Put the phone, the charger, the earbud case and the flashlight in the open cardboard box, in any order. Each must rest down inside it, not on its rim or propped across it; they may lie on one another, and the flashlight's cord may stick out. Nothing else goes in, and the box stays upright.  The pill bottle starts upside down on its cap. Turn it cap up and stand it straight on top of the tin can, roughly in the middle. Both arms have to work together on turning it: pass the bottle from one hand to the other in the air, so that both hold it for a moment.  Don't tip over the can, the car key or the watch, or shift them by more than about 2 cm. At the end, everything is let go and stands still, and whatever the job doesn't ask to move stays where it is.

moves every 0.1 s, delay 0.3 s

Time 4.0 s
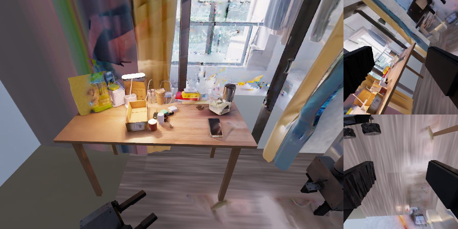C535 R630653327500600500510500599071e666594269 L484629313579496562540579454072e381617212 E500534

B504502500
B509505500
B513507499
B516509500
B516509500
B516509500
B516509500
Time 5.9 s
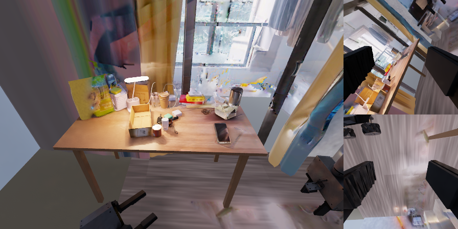C535 R629656329500600500510500599071e666597271 L484632315578496562540579455072e380619213 E500534

B516509500
B516509500
B516509500
B517510500
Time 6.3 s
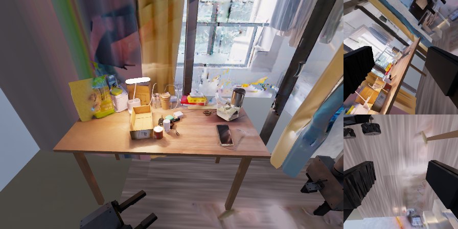C535 R627650334500600500510500600071e664591276 L481626319578496562540579455072e378614217 E500534

B517510500
B517510500
B517510500
B517509500
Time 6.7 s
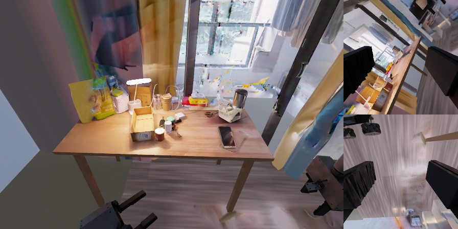C535 R630653330500600500510500600071e667594272 L484628316578496562540579455072e381616213 E500534

B517509500
B516509500
B516510500
B516510500
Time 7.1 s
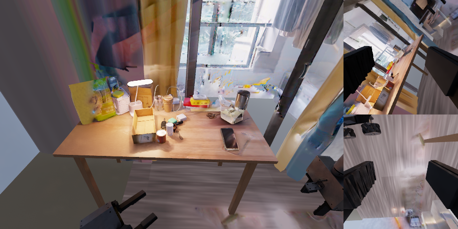C535 R633653333500600500510500600071e670594275 L487629318578496562541579455072e384616216 E500534

B517510500
B517509500
B517509500
B517509500
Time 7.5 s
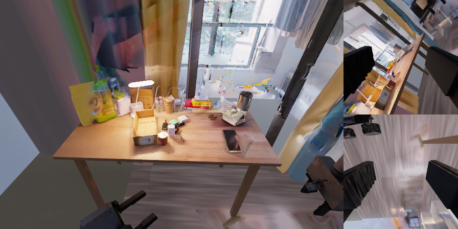C534 R627646330500600500510500600071e664587272 L481622316578496562540579455072e378610214 E500534

B516510500
B516510500
B516510500
B517510500
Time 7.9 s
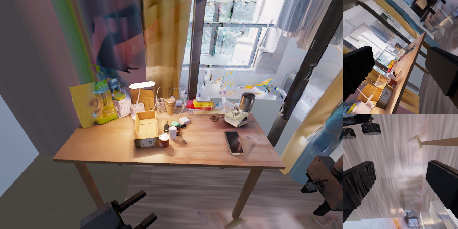C535 R630652332500600500510500599071e667593274 L484627318579496562540579454072e381615217 E500534

B517509500
B517509501
B517509500
B517510500
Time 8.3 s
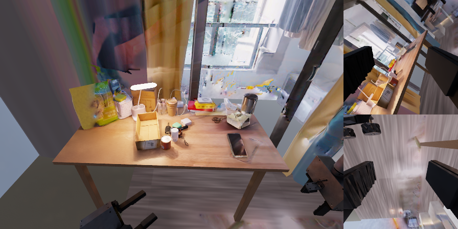C535 R629654328500600500510500599071e666595270 L483630315579496562540579454072e380618213 E500534

B517510500
B516510500
B516509500
B516509500
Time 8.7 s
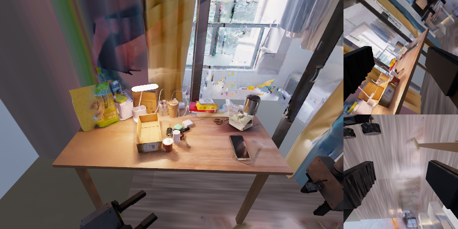C535 R629654327500600500512500599071e664595268 L482630315580496560539579454072e377618216 E500534

B517509500
B517510500
B517510500
B517510500
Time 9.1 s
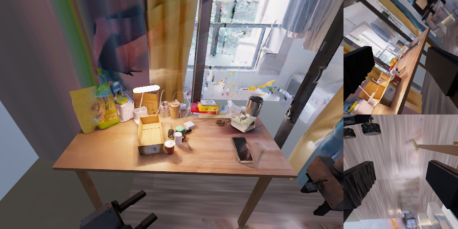C535 R630652328500600500510500599071e667593270 L485628314578496562540579455072e381615212 E500534

B517510500
B516509500
B516509500
B516509500
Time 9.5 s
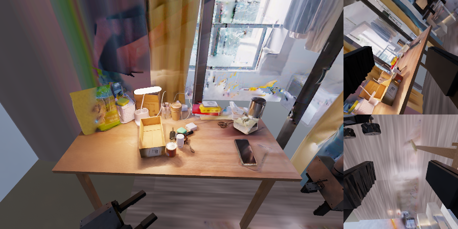C535 R627649331500600500510500600071e664589274 L481624317578496562540579455072e378612215 E500534

B516509500
B517510500
B517510500
B517510500
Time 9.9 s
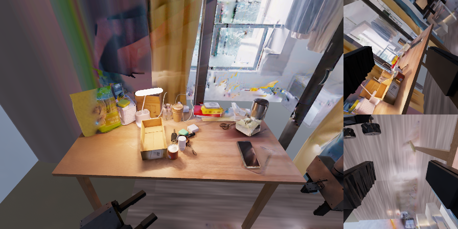C535 R629655325500600500511500599071e666596266 L483631311579496562540579454072e379618210 E500534

B517510500
B517509500
B516509500
B516509500
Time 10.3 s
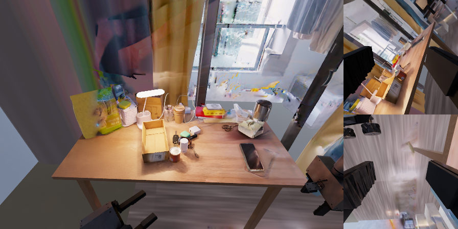C535 R627656325500600500511500599071e664597267 L481632312579496561540579454072e378619211 E500534

B516510500
B517510500
B517510500
B517509501
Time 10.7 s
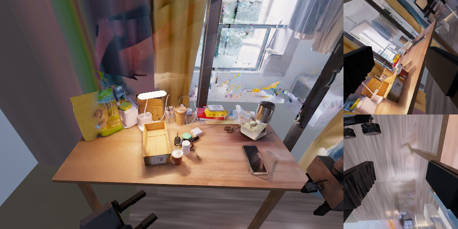C535 R630654330500600500510500600071e667595272 L484629315578496562541579455072e381617213 E500534

B517509500
B516509500
B516510500
B516510500
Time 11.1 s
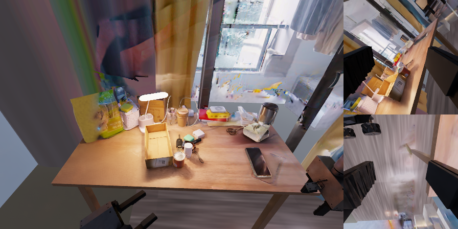C535 R629655327500600500510500599071e665596269 L483631314579496562540579454072e379619213 E500534

B517510500
B517509500
B517509500
B517509500
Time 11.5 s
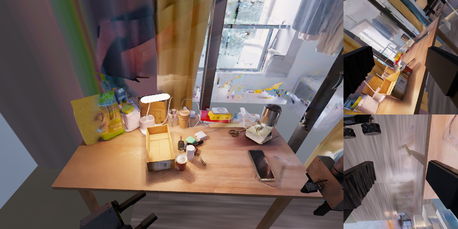C535 R630652329500600500510500600071e667593272 L484628315578496562540579455072e381616213 E500534

B516510500
B516510500
B516510500
B517510500
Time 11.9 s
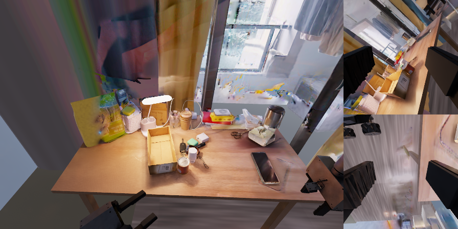C534 R630652331500600500510500599071e666593273 L484628318579496562540579454072e380616216 E500534

B517509500
B517509500
B517509500
B517509500
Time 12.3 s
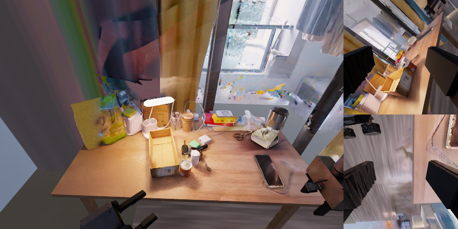C536 R628657329500600500510500600071e665598271 L482632314578496562541579455072e380620212 E500534

B517510500
B516510500
B516510500
B516510500
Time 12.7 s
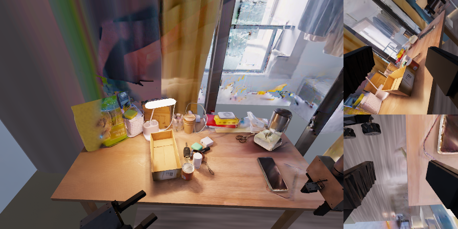C535 R626651327500600500510500599071e663592269 L480627314579496562540579454072e377615212 E500534

B517509500
B517509500
B517509500
B517510500
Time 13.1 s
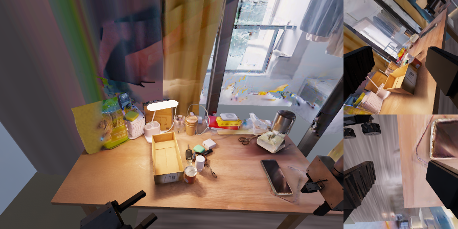C535 R629652329500600500510500600071e666593271 L483628315578496562540579455072e380616213 E500534

B516510500
B516510500
B516509500
B517509501
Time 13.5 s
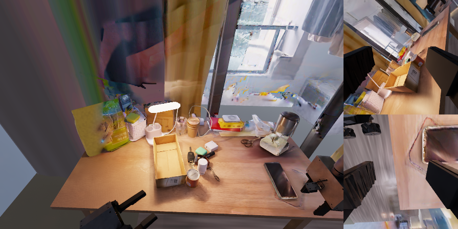C534 R628656330500600500511500599071e665597271 L482632318579496561540579454072e378619217 E500534

B517509500
B517510500
B517510500
B516510500
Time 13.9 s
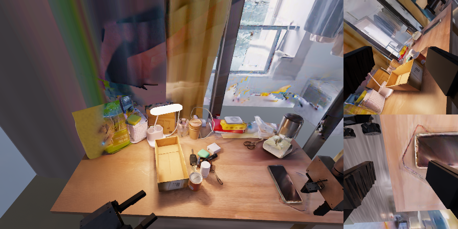C535 R626653330500600500510500600071e663594272 L480628316578496562540579455072e377616214 E500534

B516509500
B516509500
B517509500
B517510500
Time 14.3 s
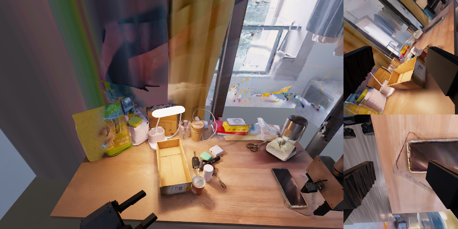C535 R629651328500600500510500600071e665592270 L483627314578496562540579455072e380615212 E500534

B517510500
B517510500
B517509500
B516509500
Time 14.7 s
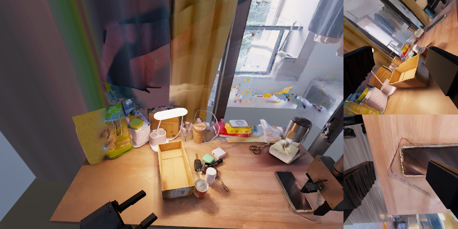C535 R629653328500600500511500599071e665593269 L483628315579496561540579454072e379616213 E500534

B516509500
B516510500
B516510500
B517510500
